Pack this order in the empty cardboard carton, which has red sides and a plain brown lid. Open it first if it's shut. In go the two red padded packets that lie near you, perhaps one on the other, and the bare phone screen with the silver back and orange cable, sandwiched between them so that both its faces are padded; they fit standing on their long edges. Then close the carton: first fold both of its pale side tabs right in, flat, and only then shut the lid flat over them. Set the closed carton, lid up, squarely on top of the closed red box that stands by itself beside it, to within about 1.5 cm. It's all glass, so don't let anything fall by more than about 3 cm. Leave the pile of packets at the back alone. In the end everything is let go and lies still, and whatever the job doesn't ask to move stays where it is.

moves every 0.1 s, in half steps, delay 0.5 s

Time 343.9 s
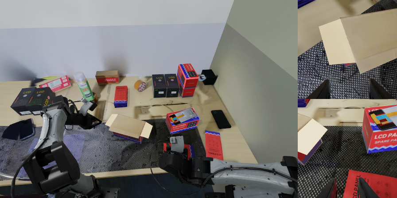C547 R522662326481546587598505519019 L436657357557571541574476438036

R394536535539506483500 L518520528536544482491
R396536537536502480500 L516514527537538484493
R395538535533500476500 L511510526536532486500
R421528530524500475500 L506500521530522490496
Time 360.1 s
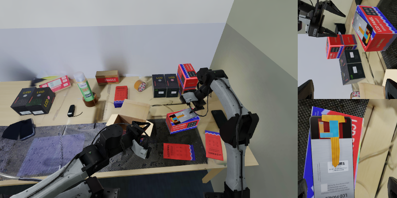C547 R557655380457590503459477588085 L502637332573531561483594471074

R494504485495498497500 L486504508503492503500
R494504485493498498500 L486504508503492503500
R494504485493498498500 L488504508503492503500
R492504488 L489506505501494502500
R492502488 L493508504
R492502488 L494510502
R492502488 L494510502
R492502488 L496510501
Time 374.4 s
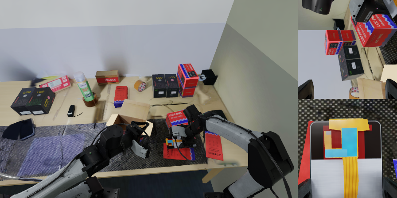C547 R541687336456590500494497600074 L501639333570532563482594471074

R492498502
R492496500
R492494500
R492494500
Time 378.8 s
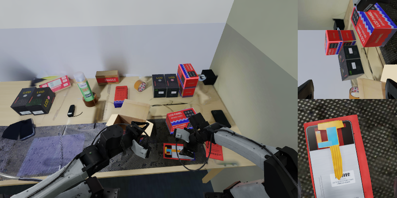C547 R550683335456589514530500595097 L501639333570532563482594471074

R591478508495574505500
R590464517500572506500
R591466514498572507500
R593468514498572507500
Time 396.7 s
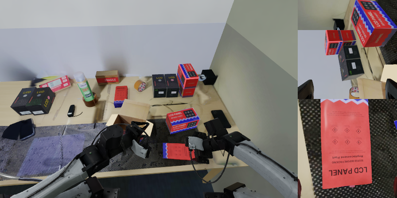C547 R559677326457588521506480598097 L501639333570532563482594471074

R505508496
R505506496
R505506496
R503506497
R503506497
R503506497
R503504497
R503504497
R502502499
R502502499
R502502499
R502502499
R502502499
R502502499
R501502498
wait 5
R496514501
R490526503
R478552510
R466570513498500499500
R464576512493502498500
R468572511493504498500
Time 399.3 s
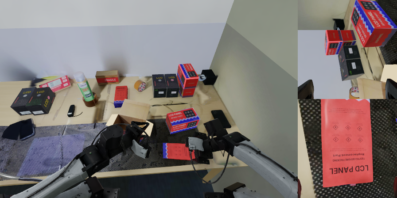C547 R559678326458588521506480598097 L501639333570532563482594471074

R469546523498506501500
R472524533499506504500
R483512529489504505500
R492508525479502508500
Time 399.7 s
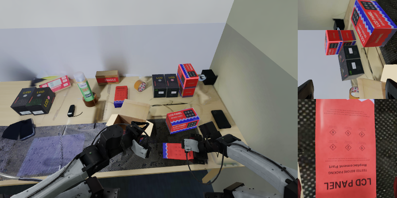C547 R554688329458588520502479598097 L501639333570532563482594471074

R492502525472502510500
R493504521468500511500
R495510512477498508500
R496514501489498507500
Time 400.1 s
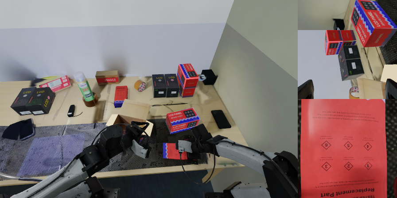C547 R551696331459589518503482598097 L501639333570532563482594471074

R503518497494498500500
R512526491492500494500
R512526492494500493500
R512526492494500493500
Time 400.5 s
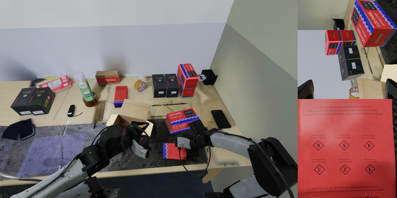C547 R551698332457590502505501600097 L501639333570532563482594471074

R512526492494500493500
R512526492494500493500
R512526492494500493500
R512526492494500493500
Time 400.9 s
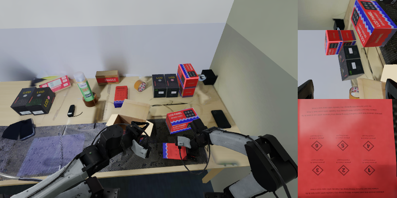C547 R551699332456590501505501600097 L501639333570532563482594471074

R512526492494500493500
R512526492494500493500
R512526492494500493477
R512526492494500493477
R514524492494502493488
R514524492494502493488
R514524492494502493488
R502490508502500499490
R492456523510500506490
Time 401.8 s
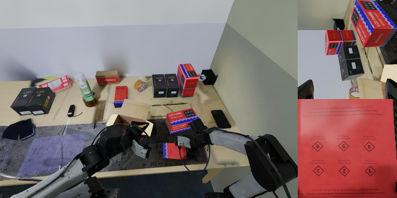C547 R551699332455589501505501600087 L501639333570532563482594471074

R483428521508502506490
R473402522506504507490
R444378536497516513490
R423370544488528516490
R411360547480540518490
R406360544474546519490
R405358538471548522490
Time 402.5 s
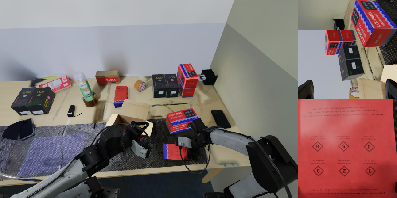C547 R551694330458591498505505600087 L501639333570532563482594471074

R404356537471550522490
R408360534471548524490 L505506505501500502500
R411366531471546522490 L511512511499500504500
R429394521477536521490 L528504526502500501500
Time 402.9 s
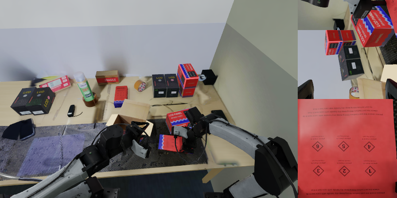C547 R541676336456590496519513597087 L501639333570532563482594471074

R444418515482528519490 L539496537504500499500
R468452505487518512490 L546504546
R484474500494510508490 L548508547
R487482499498506507490 L545514544
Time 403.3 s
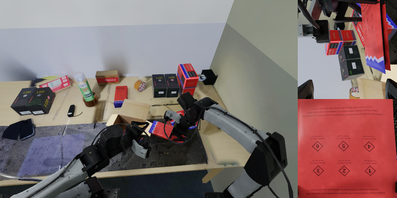C547 R530656341451587495539527588087 L501638333570532564483594472074

R487480499500502508490 L544512540
R487480499500502508490 L533506530500500500500
R487480499500500508490 L525500522
R487480499500500508490 L514492513
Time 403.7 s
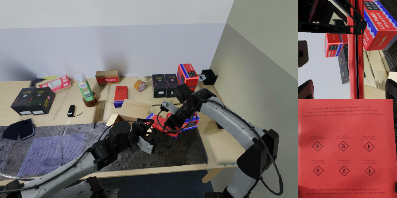C547 R525650343448585495549534581087 L508642340570532563483594472074

R487480499500500508490 L508488506
R487480499500500508490 L505486505
R487480499502500508490 L504488505
R487480499502500508490 L504488505
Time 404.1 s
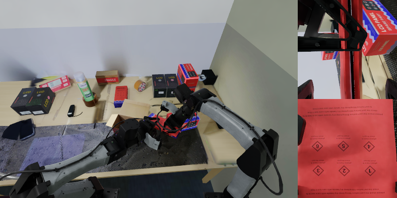C547 R525650343448585495550535580087 L514647345570534563481594470074

R487480499502500508490 L505488505
R487480499502498508490 L505488505
R487480499502498508490 L504488505
R487480499502498508490 L504488505
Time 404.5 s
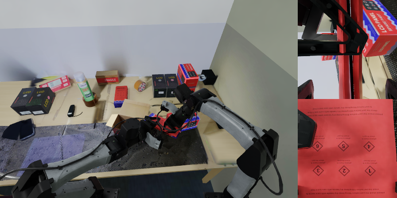C547 R525650343448585495550535580087 L514647345570534563481594471074

R488480501502500508490 L504488505
R488480501502500508490 L505488505
R490480501502500508490 L505488505
R490482501502500508490 L505488505
R490482501502498508490 L504488505
R490482501502498508490 L504488505
R490482501502498508490 L504490505
R490480501502498508490 L503488503
R490482501502498508490 L505490503
R490482503502500508490 L505490503
R490482503502500506490 L503490503
R490482503504500505490 L504490505
R493482504504500505490 L504490505
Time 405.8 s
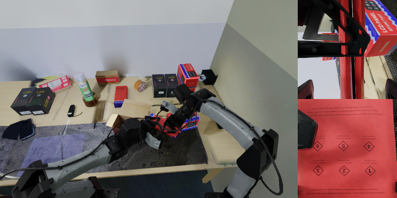C547 R525650343448585495550535579087 L514647346570533563482594471074

R493484504504500505490 L504490505
R493484504504500505490 L503490503
R493484504504500505490 L503490503
R493484504504500505490 L503492503
R493484504504500505490 L503492503
R493484504504500505490 L503492503502500499460
R495484504504500505490 L503494503502500499460
R496488501 L503494503502500499460
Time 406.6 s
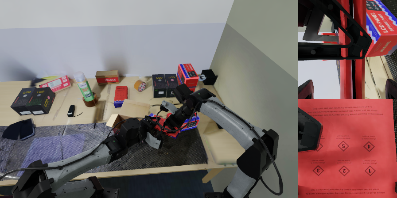C547 R525650343447585495549536579087 L514646346570533563482594471074

R498492501 L503494503502500499473
R498494501 L502494501502500499483
R498494501 L502494501502500499492
R498494499 L501494502502500499493
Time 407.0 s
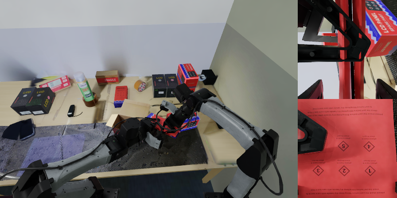C547 R524649343447584495549535579087 L514646346570533563482594471045

R498494499 L501494502502500499493
R498494501 L501494502502500499493
R498494501 L502494501
R498494499 L502494501
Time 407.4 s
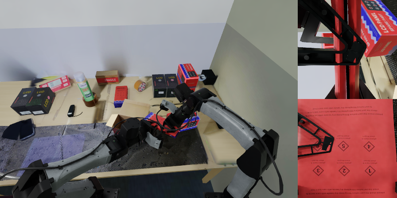C547 R524649343446584496549535580087 L514646346570533563482594471016

R498494499 L502494501
R498494499 L501494502
R498494499 L501494502
R498494499 L501494502
R499494498 L502494501
R498494499 L502494501
R500494500501500502514 L502494501
R499494498501500502512 L501494502
R499494498501500502509 L501494502
L501490502
R504500499 L500488500
R504500499 L500488500
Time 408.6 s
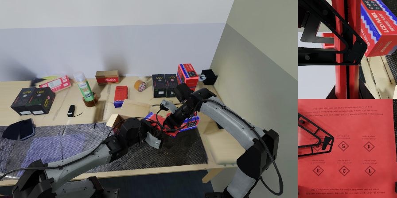C547 R524648343446584496549535580089 L514646346570533563482594471015

R510474508503500503500 L500488500
R516448514506500509500 L500488500
R539424508521496507490 L500492500
R555416495532492504490
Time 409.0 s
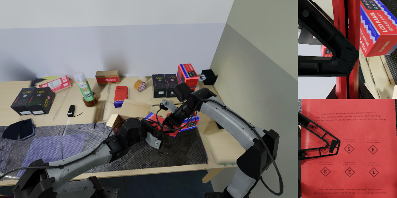C547 R523648343445583495548536580097 L515647346570534563481594471015

R554460479545486498474
R541502476556480493479
R539546475556480487469 L484490502493496498490
R536570480554480479478 L471478508486492495490
R539576483556484478468 L450468514474484495490
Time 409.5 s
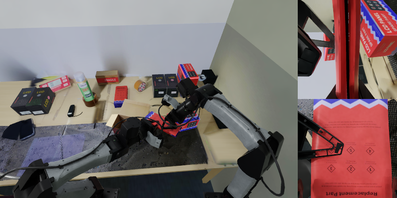C547 R526638344441581501546532583089 L515645346570532564482594472015

R539572483558486478478 L436448524467478492490
R541570485556488478473 L429456528457474495490
R540570487554488477482 L430472532451472497490
R537570492539492477484 L429478530447470496490
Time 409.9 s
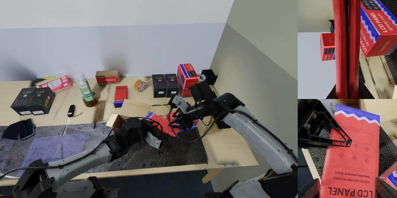C547 R529634340435573522536504593047 L513649346568539562478592466015

R532566495527496478493 L429484530445470496490
R524558504513500480500 L429484530447470496490
R520554505503504481500 L432480531449472497490
R516546506500506484500 L431482529449472497490
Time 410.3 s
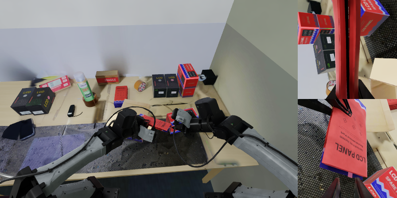C547 R532638337432562540527471592007 L499647350555558561480579442015

R516544506498506486500 L431484529449472497490
R516544506496506486500 L429488530450472499490
R516544506496506486500 L429490530451472501490
R516544506496506486500 L455510527459476509490
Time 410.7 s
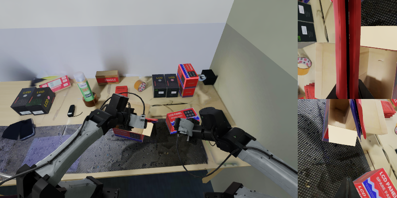C547 R534642336433560544522459588000 L484646355539579547491554417015

R516544506496506486500 L481530522467482517490
R516544506496506486500 L499540513478488518490
R516544506496506486500 L505538505486492516490
R516544506496506486500 L508520498494496510490
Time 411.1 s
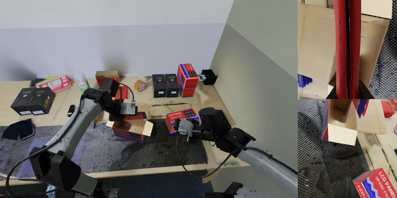C547 R534642336433560545522458588000 L469645359527593526505525403015

R514536506497506490500 L506506498
R510524506498504492500 L503504497
R505512505 L506504498
R503506503 L507504496
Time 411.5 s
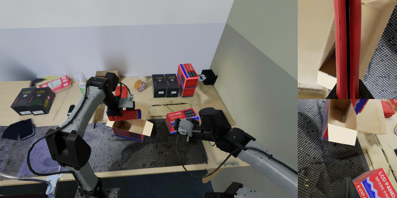C547 R534643335434560544521458588000 L466650362517597514511512401015

R503504503 L507504496
R502504501 L508504498
R502504501 L507504496
R502504501 L507504496
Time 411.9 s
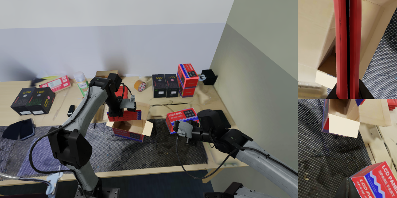C547 R535647336437563545521458588000 L466650362515598514511513401015

R502504501 L507504496
R502504501 L507504496
R502504501 L509504495
L508504498
L506504498
L504502499
L504502499
L504502499
L503502497
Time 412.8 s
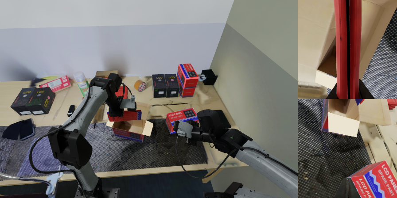C547 R536647336438564545521458588000 L466650362515598514512513401015

L503502497
L503502497
L503502497
L503502497
L503502497
L503502497
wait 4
L502506501
L504514501498500501490
L507530502495498504490
L509544504494494508490
L516554500491494505490
L520556497489496499490
L505538496497496488490
L493520498503498481490
L486522494502500477490
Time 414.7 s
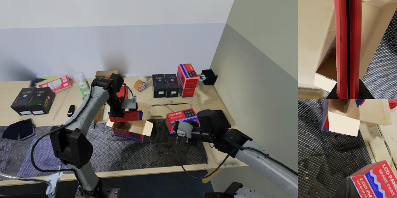C547 R536647336438564545521458588000 L468652362515598513512512401015

L479520493503502474490
L484552494497502482490
L490584494489504489490
L494594493486504494490
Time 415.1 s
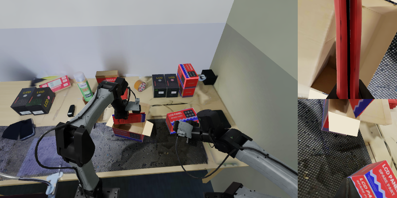C547 R536647336438564545521458588000 L472660363518598510513508401015

L492600494484502496490
L490582492489502497490
L489562491493500498490
L491540490
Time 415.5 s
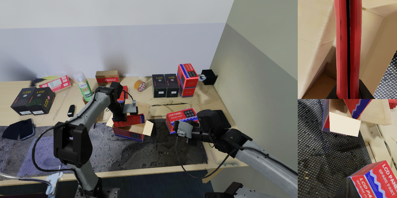C547 R536647336438564545521458588000 L470667364526596510515506401015

L491530490
L493522489
L497518488496500501490
L495516489
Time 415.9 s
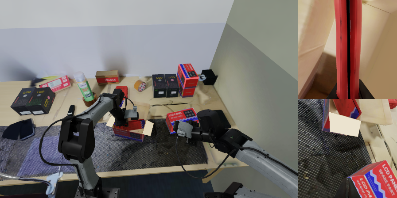C547 R536647336438564545521458588000 L470680365527596505514501401015

L494514491
L492514492
L492516492
L492514492
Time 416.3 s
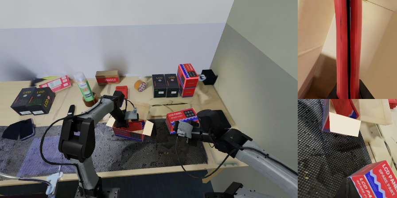C547 R536647336438564545521458588000 L470682365527596505514501401015

L492514492
L492514492
L492514492
L492514492
L494514491
L494510493
L497504497
L498502501
hold
L498502501502500499517
L498502501502500499517
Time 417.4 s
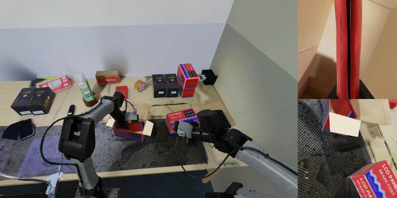C547 R536647336438564545521458588000 L470684363527596503514500401015

L498502499500500500512
L496502495
L496502495
L496502495
L492470502504500499500
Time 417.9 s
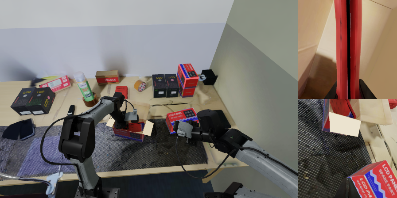C547 R536647336438564545521458588000 L470684364527596504514500401023

L488436508512500499500
L479404508514500496500
L475378507515500496500
R493510496498506507500 L461388478522492482494
R485518492497512511500 L449414443525484470494
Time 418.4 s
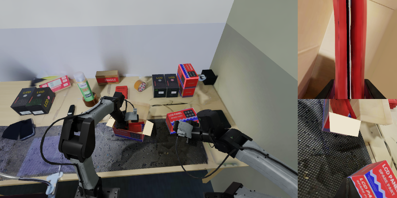C547 R536647336438564545521458588000 L470684364527596504514501401030

R466544482493526521500 L441452427524476460490
R453560471491536529500 L446478440527474453493
R446588471484548533500 L452504459526474449490
R451608478480558534500 L457514470526476445493
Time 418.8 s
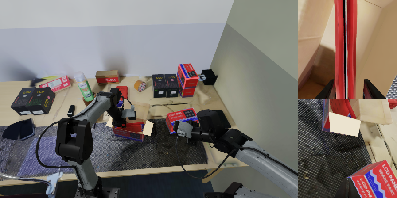C547 R535647336438564546521458588000 L466671362529595506516502401028

R453614494479564537500 L459518480528476445493
R458614507479568537500 L460516484530476444500
R457592532482568542500 L463526494529474440500
R451574549486568547500 L463536502527474439500
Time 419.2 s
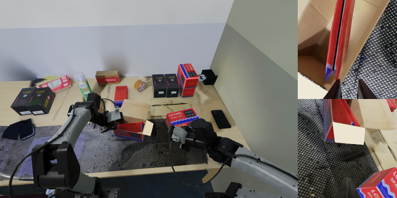C547 R526655332434554552535461585000 L453668353545586526536510407015

R458574553487562545500 L467548517523476440494
R460566550491558542500 L473558530517478441494
R468536542495546536500 L487542526510484452500
R477516529498534530500 L499530513501490458500
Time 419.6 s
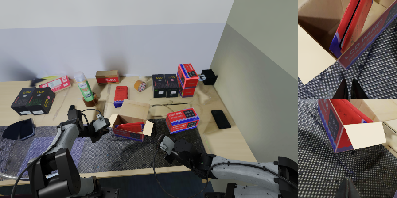C547 R514670331437546563559475577000 L444674351556569545554511416006

R492496517499522521500 L505508503498494471500
R497490505502512514500 L505502496495496481500
R496486501503508510500 L502498493496498486500
R496488499502504508500 L501498496498498492500
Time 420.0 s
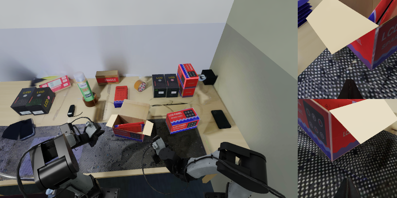C547 R506687339451539578583493556000 L435685358563543565568510428000

R493490498502502506500 L499500496
R493492498
R493492498 L501500496
R493492498
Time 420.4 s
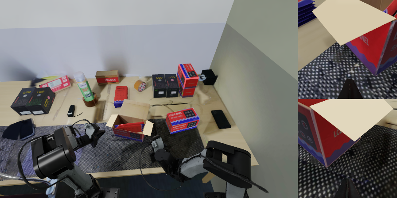C547 R506688341455537581587498549000 L435686359565537566570503429000

R493492498 L501500496
R493492498
R493492498
R496494499
